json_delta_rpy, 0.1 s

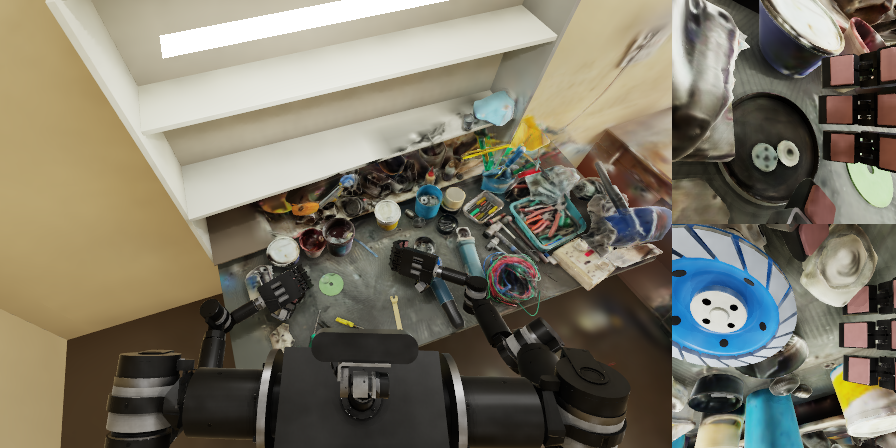R 624 -236 32, -5 43 -90, 93 35 11, 63, tips -27 91 162, -21 155 181, -26 178 157, -23 198 130. L 477 229 58, -14 -75 -64, -97 24 -7, 37, tips -21 -99 155, -31 -137 154, -38 -155 128, -37 -172 100. Camera -111 25 1467, 55 4 -84, 3 -100 -2

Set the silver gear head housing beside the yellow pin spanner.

{"right": {"position": {"x": 0.4, "y": 0.9, "z": 0.0}, "grip": 0.45, "middle": {"middle_x": 0.8, "middle_y": 1.9, "middle_z": 1.6}, "ring": {"ring_x": 0.9, "ring_y": 2.0, "ring_z": 1.6}}}
